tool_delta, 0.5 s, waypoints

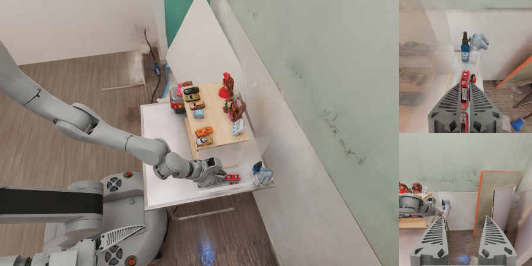R -153 650 26, 92 37 16, 18 -1 -98, 119. L 111 909 332, 64 75 15, 23 0 -97, 23. Camera 963, 0 85 53, 100 0 0

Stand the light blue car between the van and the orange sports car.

R500500500500500500499 L537500436500500500499
